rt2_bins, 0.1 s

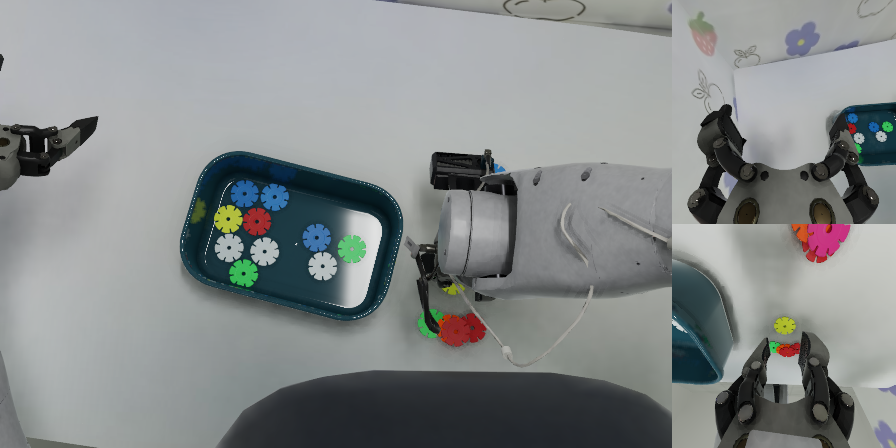R 324 -108 43, 0 1 -100, -2 -100 -1, 41. L 458 347 219, 79 -21 -57, -27 -96 -2, 121. Camera 187 30 1020, 19 1 -98, 5 -100 0

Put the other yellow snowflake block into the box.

0 128 128 127 128 128 128 170 128 128 128 128 128 128 0
